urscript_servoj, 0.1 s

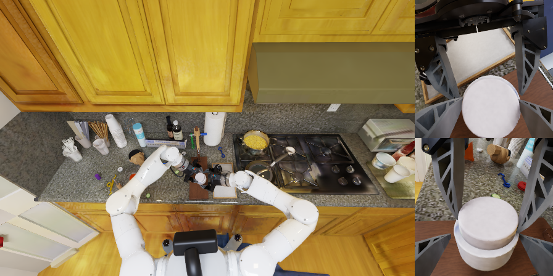R joints 8 -30 -22 -105 60 5 24, 490 -31 97, 38 76 -53, 93 -28 25, 78. L joints 1 -59 -10 -72 -23 7 -79, 493 -12 120, -5 -52 -85, -83 49 -25, 59. Camera -87 -37 1111, 67 -4 -74, -6 -100 -1
servoj([0.1427, -0.5174, -0.3855, -1.8365, 1.0458, 0.0867, 0.4182]) # right
rq_move(1) # right
servoj([0.0157, -1.0292, -0.1758, -1.2619, -0.3935, 0.1188, -1.3791]) # left
rq_move(64) # left

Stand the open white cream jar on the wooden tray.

servoj([0.1333, -0.5338, -0.3849, -1.8282, 1.0503, 0.0826, 0.4057]) # right
rq_move(196) # left
